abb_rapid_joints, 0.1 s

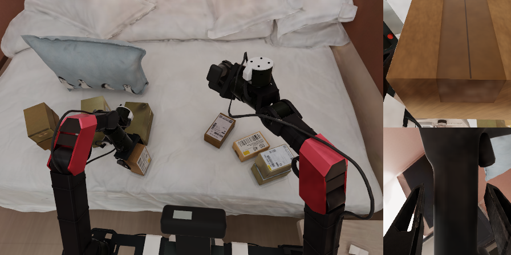R joints 29 119 -113 7 3 123, 507 -48 430, 81 51 -27, -50 37 -79, 44. L joints -5 124 -80 44 -13 -79, 342 262 114, -6 -22 -97, 96 -28 1, 100. Camera 3 -6 919, 52 6 -85, 8 -100 -2
T_ROB_R: MoveAbsJ [29.4,119.1,-113.1,7.1,2.5,122.5], vmax, fine, tool0;
T_ROB_R: g_MoveTo 44.2;
T_ROB_L: MoveAbsJ [-5.3,124.4,-79.6,44.2,-12.5,-78.5], vmax, fine, tool0;
T_ROB_L: g_MoveTo 99.7;

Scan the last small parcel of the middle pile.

T_ROB_R: g_MoveTo 0.0;
T_ROB_L: MoveAbsJ [-5.6,124.4,-80.0,45.3,-12.4,-78.6], vmax, fine, tool0;
T_ROB_L: g_MoveTo 100.7;
